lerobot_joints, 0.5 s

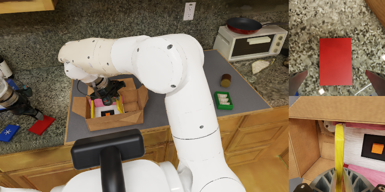R joints 56 -99 -48 -81 33 -36 68, 461 -23 175, 27 -33 -91, 0 94 -34, 10. L joints -47 -45 71 -75 -86 43 -44, 509 359 82, 21 -15 -97, -56 -83 1, 84. Camera -118 -31 735, 71 -14 -69, -19 -98 0
{"right_j1.pos": 55.7, "right_j2.pos": -98.6, "right_j3.pos": -48.4, "right_j4.pos": -81.0, "right_j5.pos": 32.9, "right_j6.pos": -36.5, "right_j7.pos": 67.7, "right_grip.pos": 11, "left_j1.pos": -46.7, "left_j2.pos": -45.4, "left_j3.pos": 71.2, "left_j4.pos": -75.0, "left_j5.pos": -86.1, "left_j6.pos": 43.4, "left_j7.pos": -44.0, "left_grip.pos": 99}

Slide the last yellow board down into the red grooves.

{"right_j1.pos": 57.2, "right_j2.pos": -89.2, "right_j3.pos": -48.5, "right_j4.pos": -88.2, "right_j5.pos": 27.7, "right_j6.pos": -34.8, "right_j7.pos": 57.5, "right_grip.pos": 0, "left_j1.pos": -46.7, "left_j2.pos": -45.4, "left_j3.pos": 71.2, "left_j4.pos": -75.0, "left_j5.pos": -86.1, "left_j6.pos": 43.4, "left_j7.pos": -44.0, "left_grip.pos": 100}
